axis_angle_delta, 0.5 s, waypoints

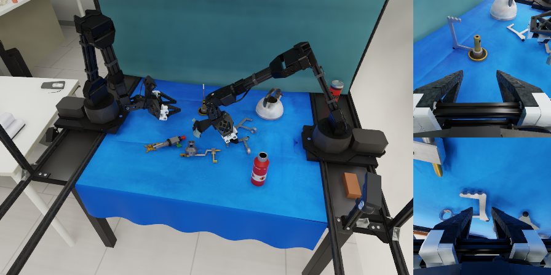R -31 -102 16, 4 -47 -88, 94 31 -12, 32. L 62 160 84, 51 -81 -30, -85 -53 0, 55. Camera -819 -128 792, 70 13 -70, 17 -99 -1

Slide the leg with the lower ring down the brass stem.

right rotation: 0.00 0.47 -0.88 0.1; gripper: 0.0
left position: 0.0 -0.1 0.0; rotation: 0.94 -0.35 -0.01 0.3
